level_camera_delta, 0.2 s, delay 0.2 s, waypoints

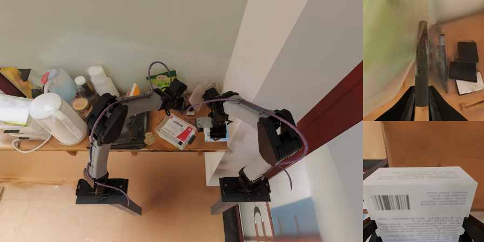R 162 831 419, 0 100 0, -2 0 100, 69. L -26 828 588, 13 81 58, 96 4 -27, 12. Camera 922, 1 87 50, 100 -1 0

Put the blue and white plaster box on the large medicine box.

R499495496501501500459 L502472502505500497488
